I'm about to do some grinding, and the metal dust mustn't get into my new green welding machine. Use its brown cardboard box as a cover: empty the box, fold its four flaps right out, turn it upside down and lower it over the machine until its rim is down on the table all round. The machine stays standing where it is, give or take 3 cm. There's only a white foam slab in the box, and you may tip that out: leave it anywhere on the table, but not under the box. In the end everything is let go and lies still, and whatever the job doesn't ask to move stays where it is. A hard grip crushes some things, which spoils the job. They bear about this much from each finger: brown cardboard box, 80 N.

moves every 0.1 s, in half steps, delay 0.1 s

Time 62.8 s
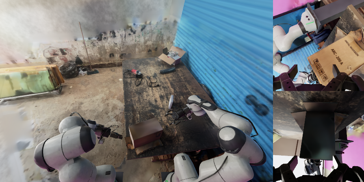C545 R568735379415546472534506406088e625641295 L470737341594529481483586547088e429620289

R503502500
hold
hold
hold
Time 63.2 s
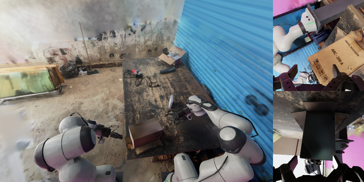C545 R568735379415545473534507406088e626642295 L471737341594529481483586547088e429620289

hold
R501502496
R501502496
R501502496
R501502496
R501502496
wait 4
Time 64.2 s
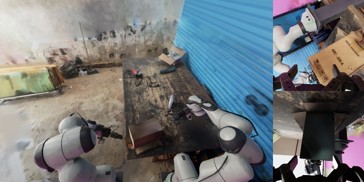C545 R568736379415545472534507406088e626642295 L471736341594529481483586547088e429620289

hold
hold
hold
hold
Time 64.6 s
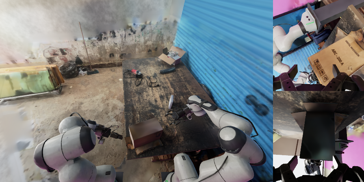C545 R568736379415545472534507406088e626642295 L471736341594529481483586547088e429620289

done
